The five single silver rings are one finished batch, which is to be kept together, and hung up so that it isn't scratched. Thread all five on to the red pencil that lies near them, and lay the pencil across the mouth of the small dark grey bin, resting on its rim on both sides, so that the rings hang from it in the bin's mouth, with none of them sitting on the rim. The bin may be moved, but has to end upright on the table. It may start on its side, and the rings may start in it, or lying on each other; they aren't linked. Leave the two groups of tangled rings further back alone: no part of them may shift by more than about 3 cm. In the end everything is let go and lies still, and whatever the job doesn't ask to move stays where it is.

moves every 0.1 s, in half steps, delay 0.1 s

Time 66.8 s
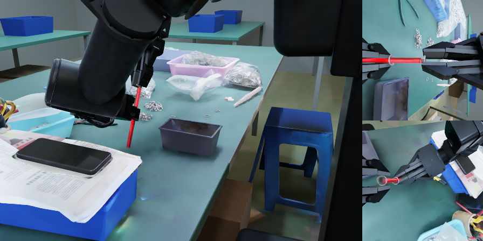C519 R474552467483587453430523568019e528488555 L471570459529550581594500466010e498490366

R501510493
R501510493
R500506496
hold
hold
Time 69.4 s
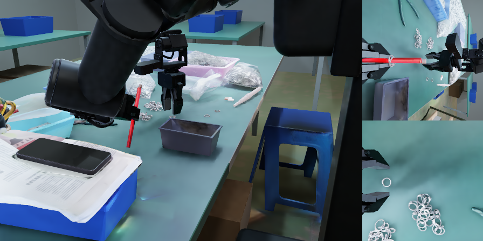C519 R494588518500600499438501579043e538493564 L471570459529550581594500466010e498490366

R499500503
hold
hold
R500514500500500500486
R500530500500500500486
R503528501500500500490
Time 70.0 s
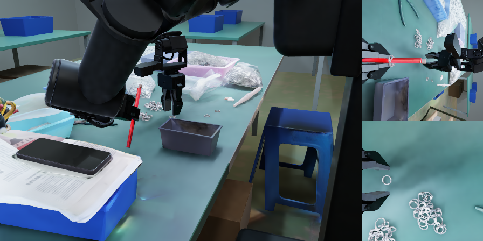C519 R493590519500600500438500579036e538493564 L471570459529550581594500466010e498490366

R504518500
R502508499
R502506499e491490500
R501504497500500500480e491488500
R499500503502500499480
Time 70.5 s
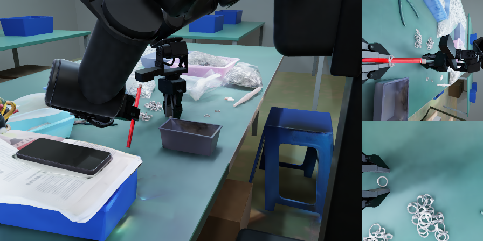C519 R494593519500600499439501579028e538494563 L471570459529550582594500466010e498490366

R499502503500500500485
R500502504500500500492
R502502504500500500492
R502502504502500499492
R499472498500500500490
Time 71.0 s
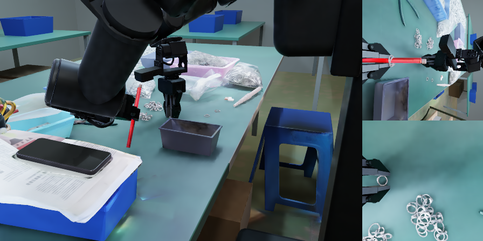C519 R494593519500600499438501579019e537492563 L471570459529550582594500466010e498490366

R498444492498500501490
R477416453484498509490
R466406421474496512490
R459402404469494515490
R459402404469496515490
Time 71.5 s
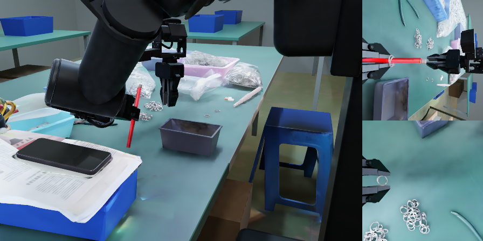C519 R489574506495599485436508577019e536488566 L471570459529550582594500466010e498490366

R463402404468496513490
R462404405470494512490
R463404404470494512490
R463406404470496512490
R467440411478496510490
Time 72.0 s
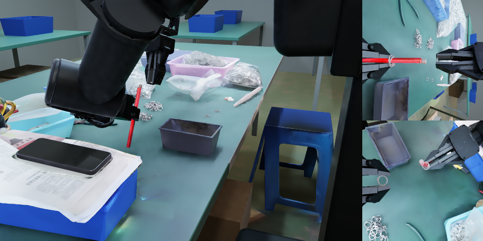C519 R480551482486590459432521570019e533485564 L471570459529550582594500466010e498490366

R471472413485496506490
R482500437492498502490
R490514460
R498514483
R503506489
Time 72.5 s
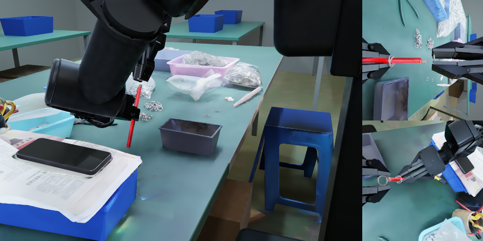C519 R475549470483587453430523568019e528486558 L471570459529550582594500466010e498490366

hold
hold
hold
hold
hold
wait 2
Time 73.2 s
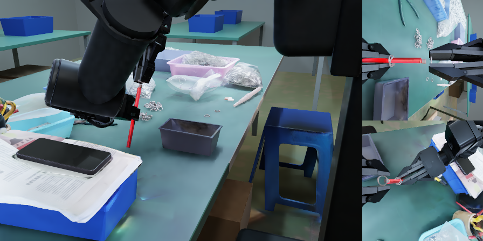C519 R475550469484587453430524568019e528487557 L471570459529550582594500466010e498490366

hold
R496502500
R493504499
R495508496
R497510495
R499510494
R502512495
